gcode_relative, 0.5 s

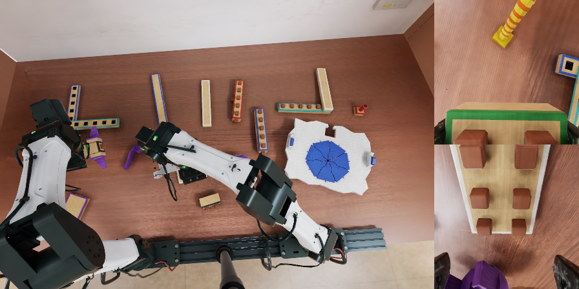R 255 81 67, 5 -26 -96, 98 18 0, 77. L 294 456 121, 9 49 -87, 95 22 22, 63. Camera 72 31 786, 32 -2 -95, -7 -100 0

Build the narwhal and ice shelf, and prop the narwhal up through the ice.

T1 G91 G1 X-0.2 Y0.5 Z-0.3 A0.0 B0.0 C0.0 S78.2
T2 G91 G1 X-2.9 Y19.9 Z-60.1 A1.0 B7.9 C3.5 S22.2
